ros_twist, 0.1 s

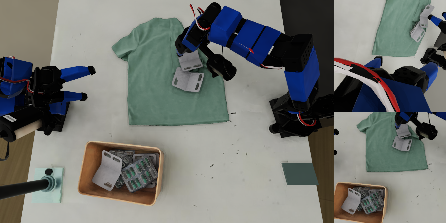R 162 -49 60, 15 27 -95, -53 84 15, 76. L 20 167 136, 9 -65 -75, 39 -67 63, 74. Camera -108 -38 498, 23 7 -97, 3 -100 -7

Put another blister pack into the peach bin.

right_twist: {linear: {x: 0.004, y: 0.000, z: 0.006}, angular: {x: 0.00, y: 0.00, z: 0.00}}
right_gripper: {position: 0.076}
left_twist: {linear: {x: 0.000, y: 0.000, z: 0.000}, angular: {x: 0.00, y: 0.00, z: 0.00}}
left_gripper: {position: 0.074}
